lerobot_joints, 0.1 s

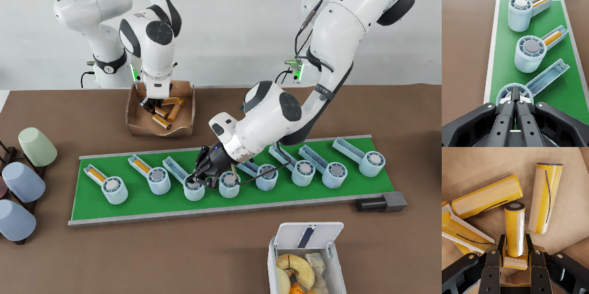R joints 29 -15 9 -160 -1 134 -11, 250 -223 20, -14 -17 -98, 77 -64 0, 28. L joints 1 40 -46 -100 -12 154 67, 584 -88 98, 5 -64 -77, -100 -8 1, 0. Camera 1055 -47 880, -59 4 -80, 4 100 2
{"right_j1.pos": 28.8, "right_j2.pos": -14.9, "right_j3.pos": 8.9, "right_j4.pos": -160.4, "right_j5.pos": -1.2, "right_j6.pos": 134.2, "right_j7.pos": -11.0, "right_grip.pos": 32, "left_j1.pos": 1.1, "left_j2.pos": 39.8, "left_j3.pos": -46.1, "left_j4.pos": -100.4, "left_j5.pos": -12.4, "left_j6.pos": 153.8, "left_j7.pos": 66.8, "left_grip.pos": 0}

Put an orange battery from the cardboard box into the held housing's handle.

{"right_j1.pos": 28.8, "right_j2.pos": -15.2, "right_j3.pos": 8.9, "right_j4.pos": -160.4, "right_j5.pos": -1.2, "right_j6.pos": 133.8, "right_j7.pos": -11.0, "right_grip.pos": 32, "left_j1.pos": 1.1, "left_j2.pos": 39.9, "left_j3.pos": -45.8, "left_j4.pos": -100.7, "left_j5.pos": -12.2, "left_j6.pos": 154.1, "left_j7.pos": 67.0, "left_grip.pos": 0}
